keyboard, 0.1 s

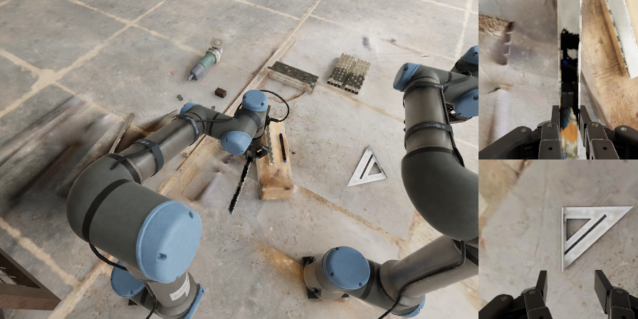R 641 732 586, 0 100 1, -98 1 -20, 49. L 49 847 531, 0 100 -1, 95 0 -32, 20. Camera 1007, 1 85 53, 100 -1 0

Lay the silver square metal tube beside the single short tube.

R> x1 L> d26 s4 q5 x20
